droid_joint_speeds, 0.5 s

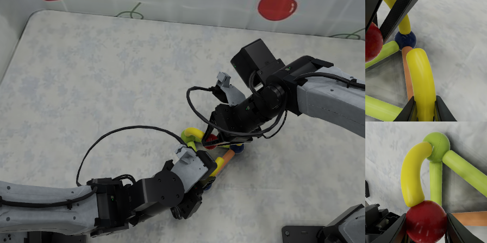R joints 33 91 57 -45 -36 21, 199 -59 90, -19 58 -79, 21 -76 -61, 35. L joints -77 88 26 30 -14 -21, 127 -48 61, 42 -74 -53, -79 -58 18, 16. Camera -20 -1 678, 41 1 -91, 1 -100 -1

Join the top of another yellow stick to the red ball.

[0.00, -0.01, 0.00, -0.01, 0.00, 0.00, 0.76, -0.04, -0.03, 0.00, 0.05, -0.16, -0.10, 0.99]
